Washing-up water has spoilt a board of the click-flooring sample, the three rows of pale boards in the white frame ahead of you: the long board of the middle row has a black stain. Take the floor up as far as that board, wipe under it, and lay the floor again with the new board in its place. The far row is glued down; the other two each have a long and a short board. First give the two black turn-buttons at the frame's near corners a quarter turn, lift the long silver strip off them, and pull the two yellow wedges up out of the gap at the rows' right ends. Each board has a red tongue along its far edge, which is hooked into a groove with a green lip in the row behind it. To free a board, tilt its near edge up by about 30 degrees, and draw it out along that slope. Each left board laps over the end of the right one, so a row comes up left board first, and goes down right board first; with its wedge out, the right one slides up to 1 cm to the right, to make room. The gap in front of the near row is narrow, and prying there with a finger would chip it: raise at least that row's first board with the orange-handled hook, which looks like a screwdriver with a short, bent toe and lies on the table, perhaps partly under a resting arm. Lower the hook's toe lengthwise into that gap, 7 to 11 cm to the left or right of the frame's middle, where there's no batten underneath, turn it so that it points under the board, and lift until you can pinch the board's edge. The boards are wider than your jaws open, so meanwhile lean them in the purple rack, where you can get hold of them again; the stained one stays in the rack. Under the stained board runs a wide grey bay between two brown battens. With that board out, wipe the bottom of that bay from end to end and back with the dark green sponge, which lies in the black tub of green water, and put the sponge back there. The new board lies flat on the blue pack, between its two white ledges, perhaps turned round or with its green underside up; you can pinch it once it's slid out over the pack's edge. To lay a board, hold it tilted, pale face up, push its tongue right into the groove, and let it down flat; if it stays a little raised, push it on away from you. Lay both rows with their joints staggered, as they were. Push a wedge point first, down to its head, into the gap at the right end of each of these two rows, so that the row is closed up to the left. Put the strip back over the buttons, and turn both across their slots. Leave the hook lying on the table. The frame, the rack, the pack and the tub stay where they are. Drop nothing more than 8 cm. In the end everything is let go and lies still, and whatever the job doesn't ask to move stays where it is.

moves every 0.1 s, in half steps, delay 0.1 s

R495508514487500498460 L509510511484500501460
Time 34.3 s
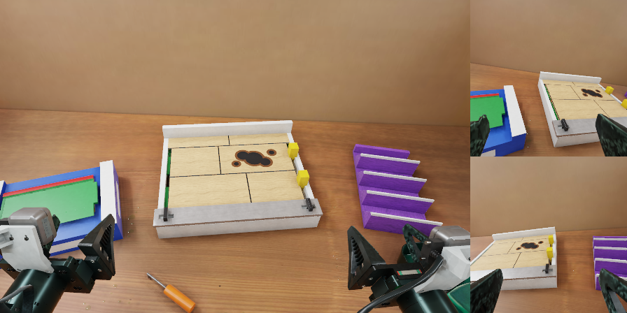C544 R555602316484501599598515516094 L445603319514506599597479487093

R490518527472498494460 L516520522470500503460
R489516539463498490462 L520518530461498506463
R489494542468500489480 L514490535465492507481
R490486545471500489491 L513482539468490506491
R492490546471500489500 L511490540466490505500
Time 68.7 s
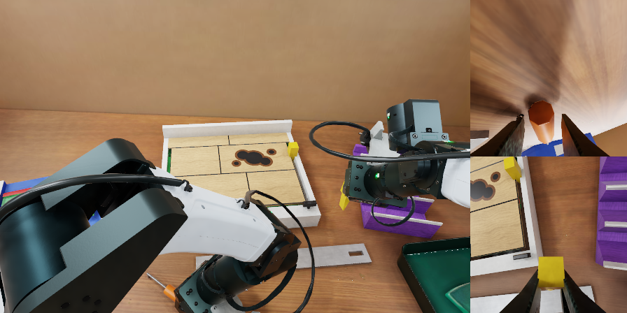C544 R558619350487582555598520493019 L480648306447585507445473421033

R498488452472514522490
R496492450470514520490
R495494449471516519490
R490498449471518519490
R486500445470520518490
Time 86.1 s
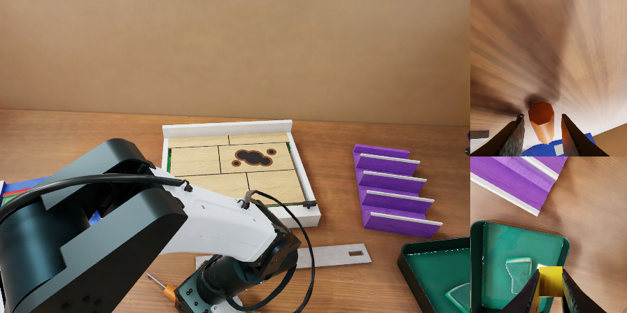C544 R617615333503600509594494535020 L480648306447585507445473421033

R581540453469486488490
R581544453468486489490
R580546452468486489490
R578546450468486489490
R578548450468486489490
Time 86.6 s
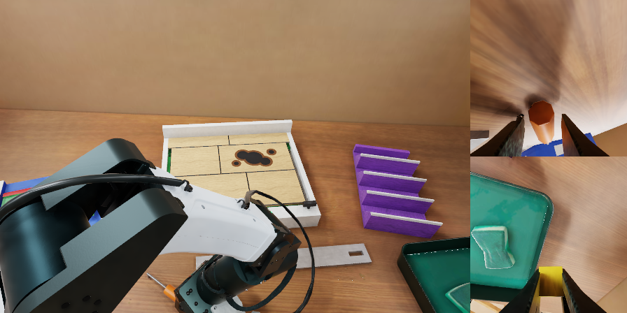C544 R631621322509599493592495540020 L480648306447585507445473421033

R580548452468486489490
R580550454468486489490
R580554454468488489490
R579558456470488490490
R563548464474488491490
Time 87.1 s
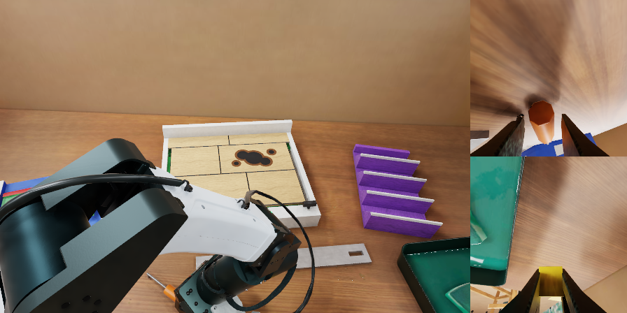C544 R644628311514596477590497544020 L480648306447585507445473421033

R554550470477490494490
R549552474479490495490
R538564478480492498490
R527572480480492500490
R513570485484494501490
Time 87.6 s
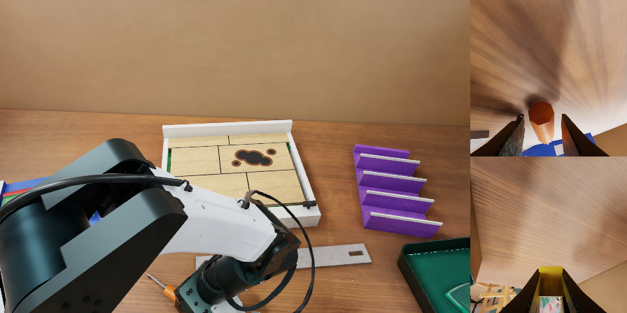C544 R653635307521593470588496547020 L480648306447585507445473421033

R505570486486494505490
R502566487488496506490
R501562488488496506490
R498552489488496506490
R498544489489496505490
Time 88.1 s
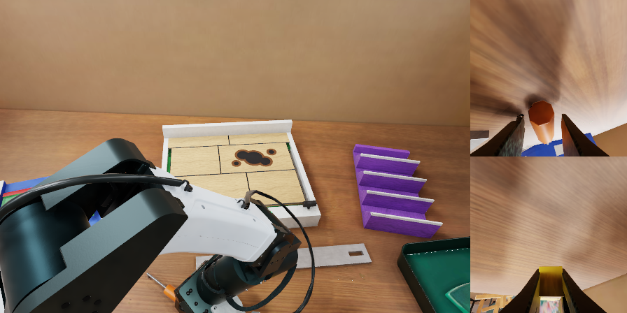C544 R654641306522592469588496548020 L480648306447585507445473421033

R500536490489496505490
R500534490489498505490
R500532490489498505527
R501532491490498503527
R502526494492498504517
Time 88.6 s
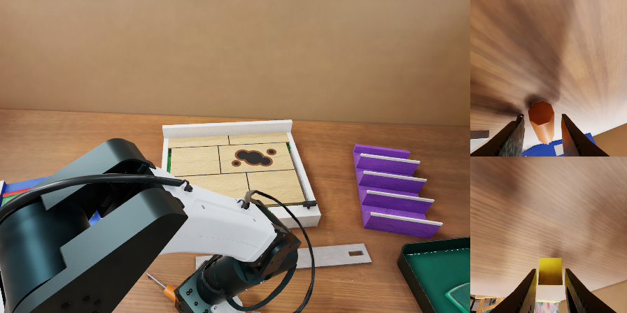C544 R654644305521592467587498548036 L480648306447585507445473421033

R502514497
R503504500
R505498504
R506476505505500494500
R506456505507500490500
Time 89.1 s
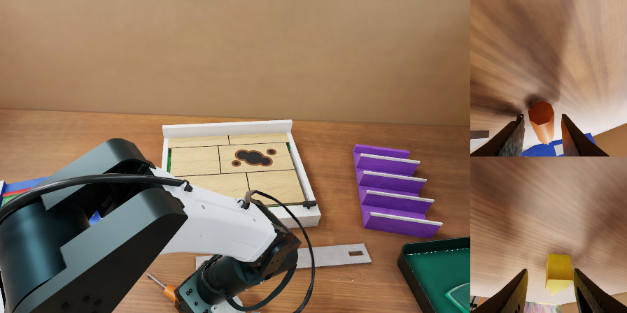C544 R654647304519591464587501549045 L480648306447585507445473421033

R505432504511500485500
R504406505516500482500
R502416504515500483500
R499444502510500490500
R494476495
R492486494
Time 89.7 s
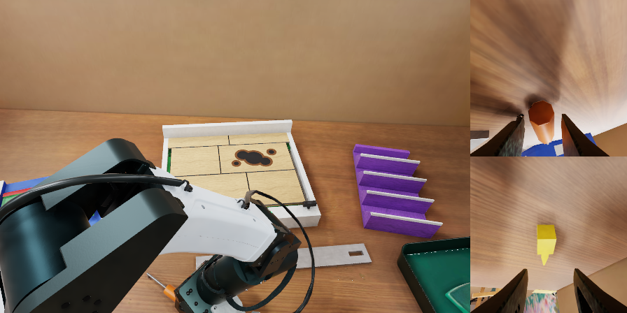C544 R655637305526591469587492549045 L480648306447585507445473421033

R492486497
R492486497
R494484498
R497484500
R499488502
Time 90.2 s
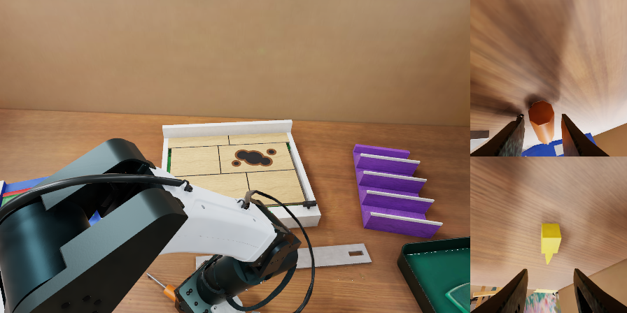C544 R654637305526591469587492549045 L480648306447585507445473421033

R499496502
hold
hold
hold
R473492507503504507493 L500496500508500496521
R447484516503508512493 L500492497514498491521
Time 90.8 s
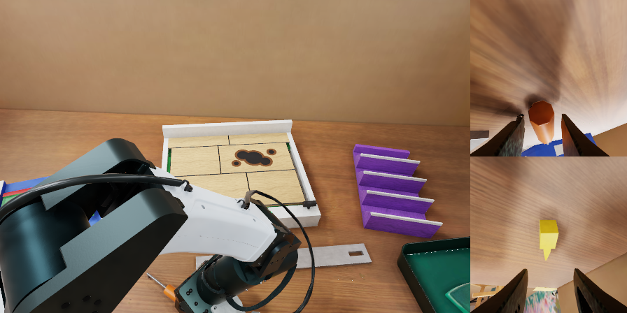C544 R655635305527591470587490549045 L480648306447585507445473421033

R425474522508516516500 L497490498517498490511
R417468536511518515500 L498492499518498489500
R413468541514520515500 L498490499518498489500
R443476535513518509500 L498490499514500491500
R444478536516520509500 L499490502515500493500
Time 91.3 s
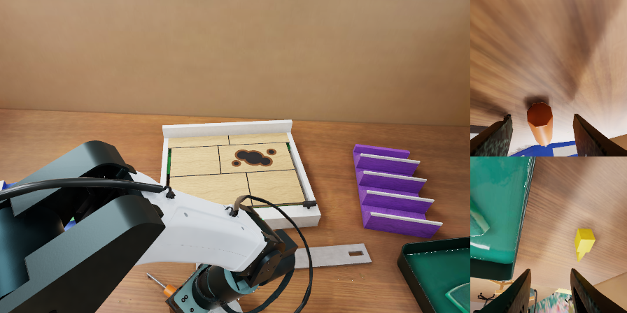C544 R640631306513594468591502542039 L480648306453587513445483418054

R434476533513520512500 L499490504516500492500
R417472539514522518500 L498492503520498490500
R437478536513516512500 L498490503516498492500
R435482535513518512500 L496490502515498493500
R425482532511520515500 L498492506516498492500
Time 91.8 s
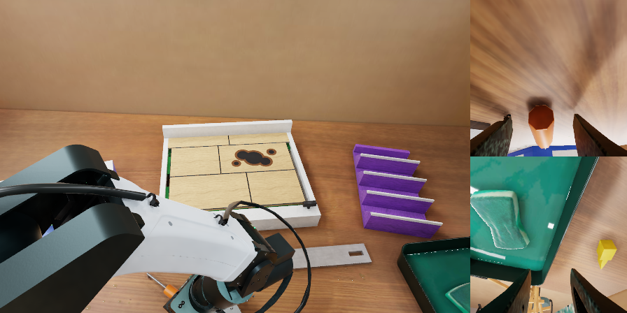C544 R628627309502596472594508533039 L480649306457588519445492417054

R408480532510522520500 L496492505517500493500
R428486527508518516500 L498490503514500495500
R427490526509520519500 L496488502510500497500
R418490524508520520500 L498488503507500497500
R401486527507522525500 L499488502507500497500
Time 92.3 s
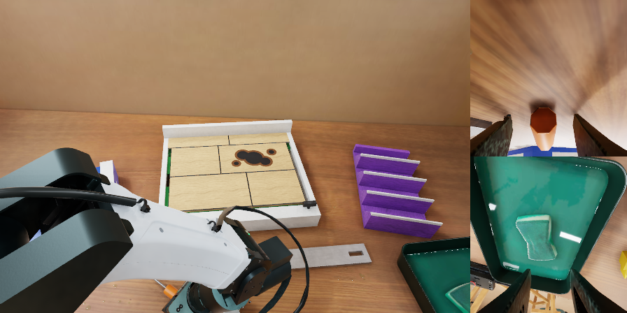C544 R615624314491597477596515524039 L480649307460589524445497416054

R424488524506518519500 L499488502507500497500
R424488524508520520500 L499494502507500497500
R416490523506520522500 L499502502
R400486526507522525500 L497508500
R422488522505518521500 L498506499
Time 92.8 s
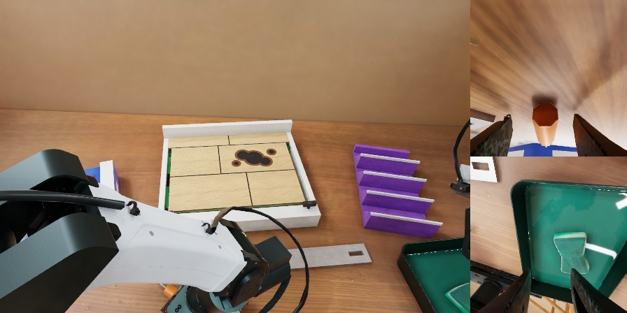C544 R601622317478596482596524516039 L481648307462588527445501416054

R422488522505520521500 L498504499
R415490522505522524500 L498504499
R400488526507522525500 L498504499
R425490525508518520500 L498504499
R424490526506520522500 L497504498
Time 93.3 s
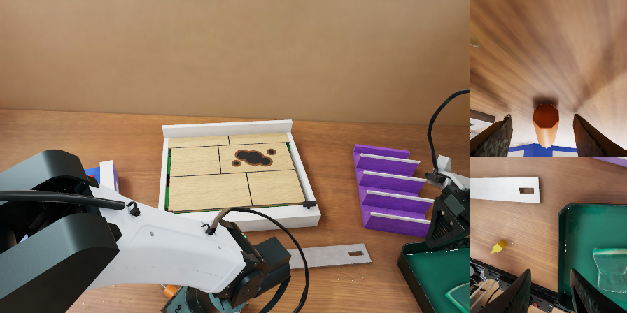C544 R586620320466593488594534507039 L481649307462588527445502416054

R418492527505522524500 L497504498
R400490532507522527500 L498504499
R424490524506518522500
R422488522504520522500
R415490525504520525500
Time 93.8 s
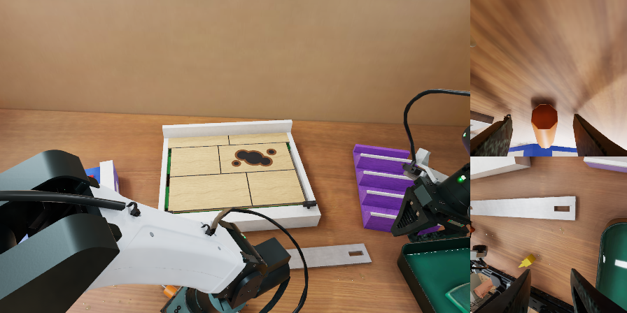C544 R573619324456590496590544500039 L480649307462588527445502416054

R400490526504522528500
R423490518502518524500
R423488518500520524500
R416490523501520526500
R399490523500522530500
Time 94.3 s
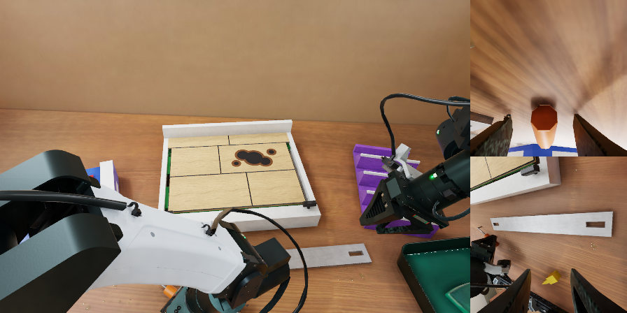C544 R559618329448585506585553494039 L480649307461588527445501416054

R422490512498518526500
R421490510496520526500
R417492516497520528500
R399492516498520530500
R425492505493516527500
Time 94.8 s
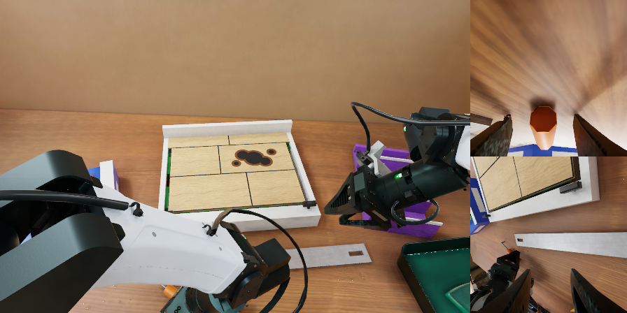C544 R544618334439577518577563491039 L480649307461588527445501416054

R424494502488518526500
R419496510493520527500
R403496511493520530500
R430498498487516525500
R430502498484516525500
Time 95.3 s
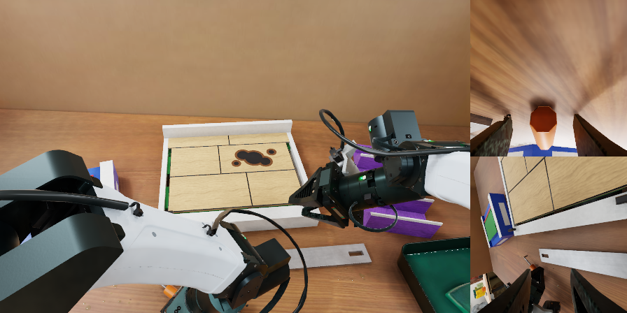C544 R529617338432568528567573488039 L480649307461588527445501416054

R424504506490518525500
R412506505491518526500
R435510497485516521500
R450514501484516515500
R456516505488516513500
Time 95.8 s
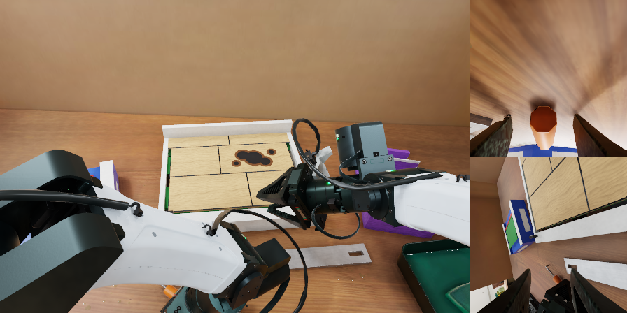C544 R515617340425556535555582484039 L480649307461588527445501416054

R456518505489514512500
R463526503487512508500
R470530503486510505500
R475532504488510503500
R476534502488508503500
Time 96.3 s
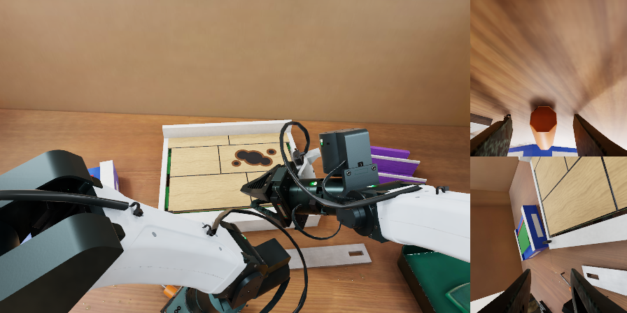C544 R508616342424550541547586482039 L480649307461588527445501416054

R478534504489506502500
R478534504489506502500
R479532502490506503500
R483530500490504500500
R488532499488504499500
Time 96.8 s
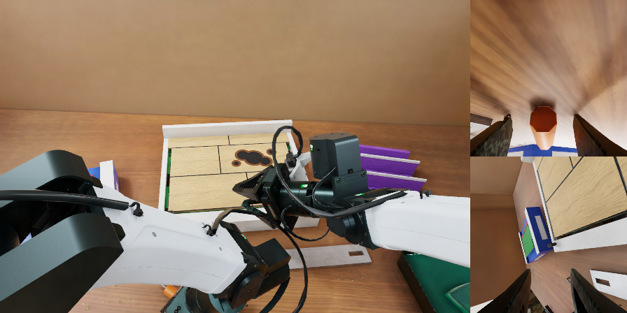C544 R504617343423547543543588481039 L480649307461588527445501416054

R491530499491502499500
R493528500492502497500
R491528499492500497500
R491528499492500497500
R494520498494500498500
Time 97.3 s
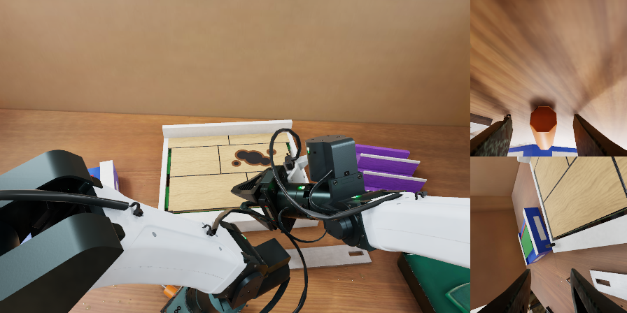C544 R504619342424549542543587478039 L480649307461588527445501416054

R497508500
hold
hold
hold
hold
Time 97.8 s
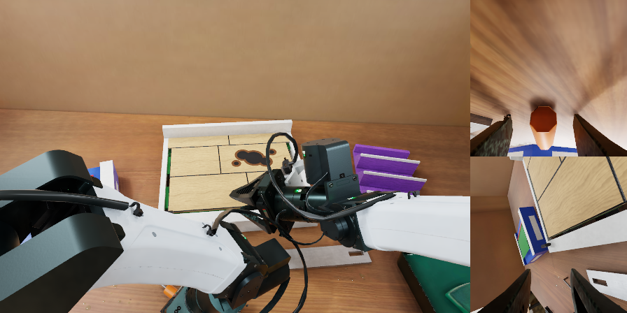C544 R503621342424550542544587476039 L480649307461588527445501416054

hold
L500498500500500500460
L500498500500500500460
L500498500500500500475
L500498500500500500491
L500498500500500500491
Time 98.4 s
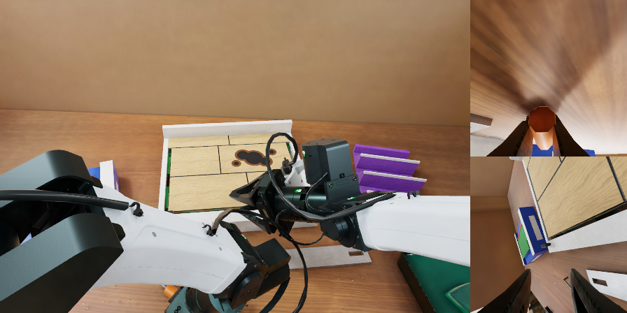C544 R503621342424550542544587476039 L480649307461588527445501416018

L502500501500500500492
L502476501506500492490
L503452502511500481490
L503426507514498471490
L495412506512496467490
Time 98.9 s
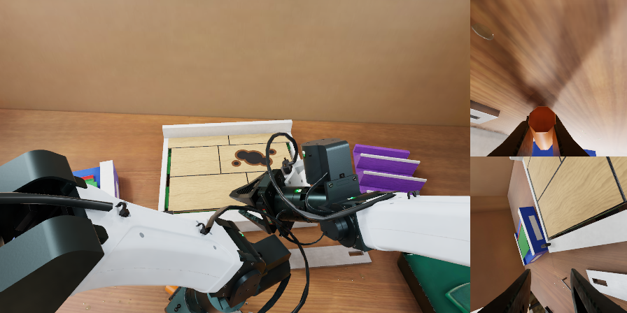C544 R503621342424550542544587476039 L482645308466589530446507416017

L488414513500494466490
L483416520491492464490
L492418529486492458490
L507414535486494451490
L511420535484496447490
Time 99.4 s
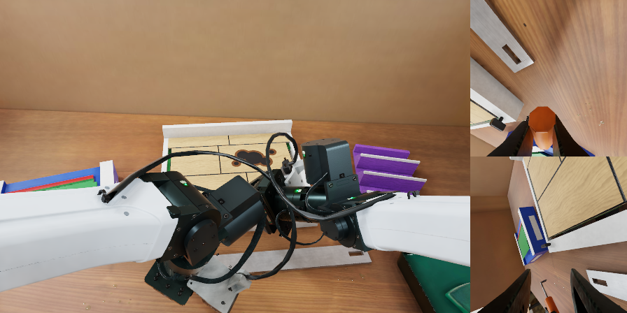C544 R503621342424550542544587476039 L479628314484594530455521413017

L512426531483498445490
L514432528483500445490
L517432527484500444490
L519434529485500442490
L519438529486498441490
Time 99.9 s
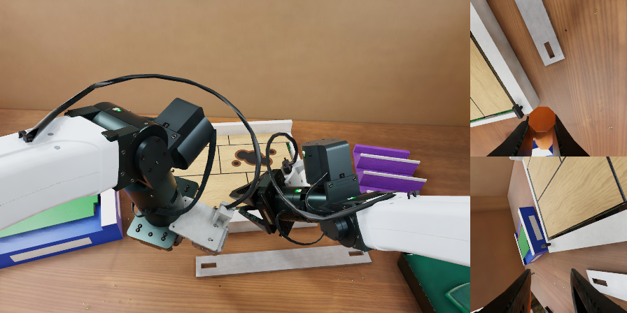C544 R503621342424550542544587476039 L479615323510597522470524408017

L520446527486498441490
L522452528485500442490
L522460528482500443490
L522462528483498441490
L520466530485498439490
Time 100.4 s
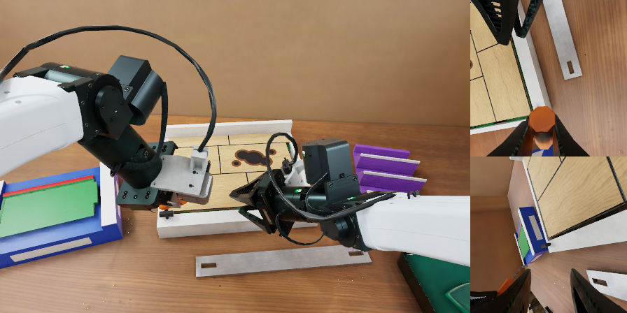C544 R503621342424550542544587476039 L478607331536592517483525405017

L522464531486498438490
L523468536487496436490
L522468538489496437490
L520472537487496436490
L517474537487494436490
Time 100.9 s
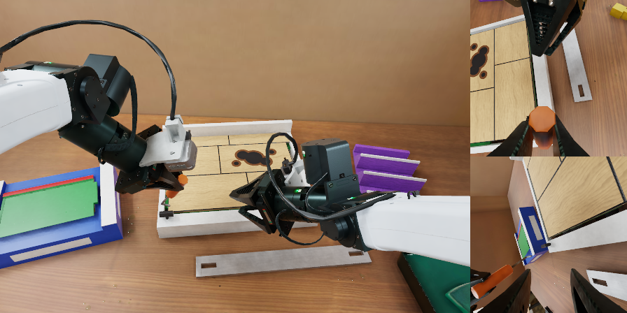C544 R503621342424550542544587476039 L479606340564576512497518402017

L516482536487492436490
L515488533484492437490
L512506521482494443490
L510522507479496450490
L507524497478498459490
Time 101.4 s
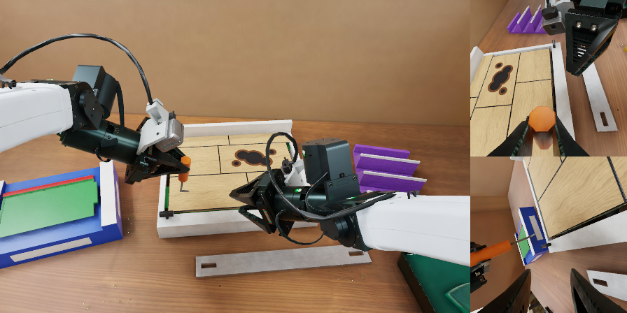C544 R503620342424550542544587476039 L480607351583554515508515402018

L505520489481500469490
L503516485485500477490
L502516484489500482490
L498516486490500483490
L498516486491500486490
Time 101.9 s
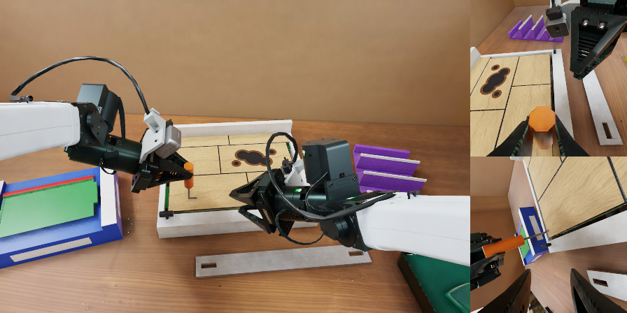C544 R503620342424550542544587476039 L482611351588546514510510401018

L498518486491500486490
L498518486492500487490
L498512486489500487490
L496508485489500487490
L498502486491500489490
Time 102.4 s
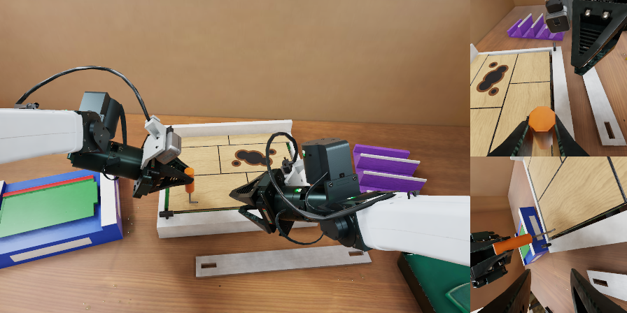C544 R503620342424550542544587476039 L482615351588545514511509401018

L498500486492500487490
L498500486491500489490
L496500485491500489490
L498498489494500491490
L499498492496500492490
L501498496
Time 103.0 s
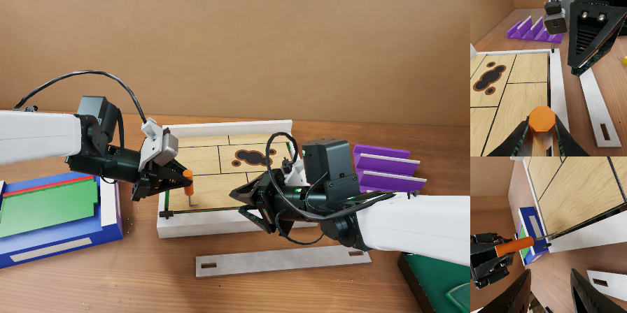C544 R503620342424550542544587476039 L481615350590542512511505401018

hold
hold
hold
hold
hold
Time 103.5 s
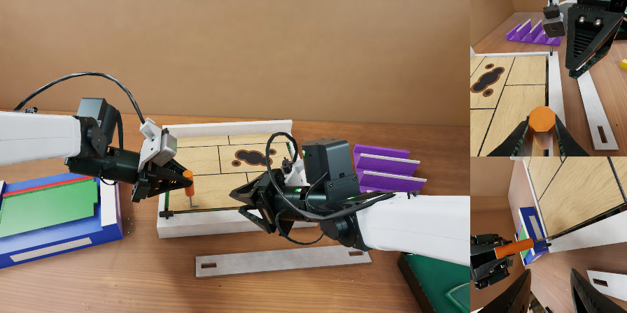C544 R503620342424550542544587476039 L481615350591540512511504401018

L499504502
L499506502
L500510500497500500490
L500512500
L499510502
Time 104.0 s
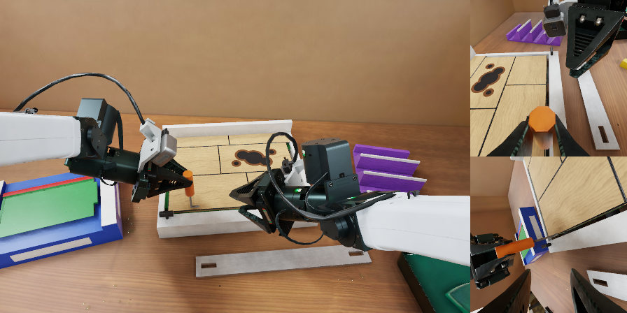C544 R503620342424550542544587476039 L481615350591540512511505401018

L500506500
L500512500497500500490
L500518500494500501490
L500518500
L500518500494500501490
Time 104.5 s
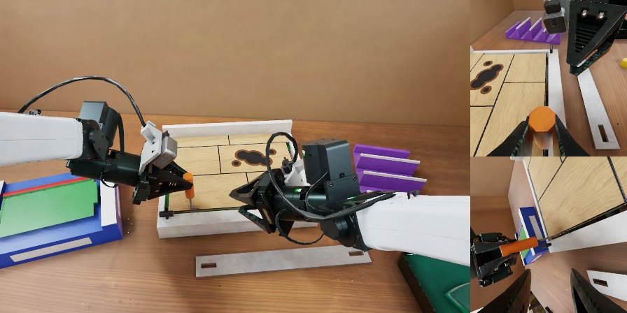C544 R503620342424550542544587476039 L481617350591541511511503401018

L500518500494500501490
L500518500494500501490
L500520500494500501490
L501520498493500500490
L501520498493502500490
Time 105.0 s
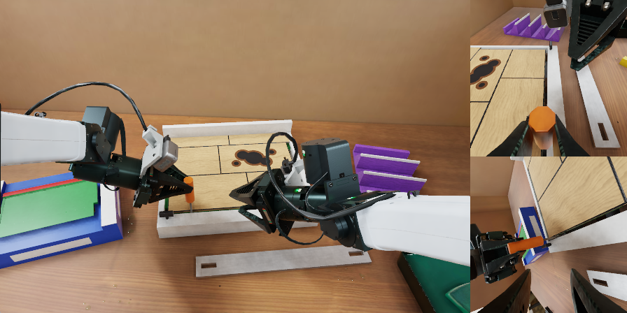C544 R503620342424550542544587476039 L481620350591541510511500401018

L501514498494502501490
L501508498
L504504498
L503502500
L503502500
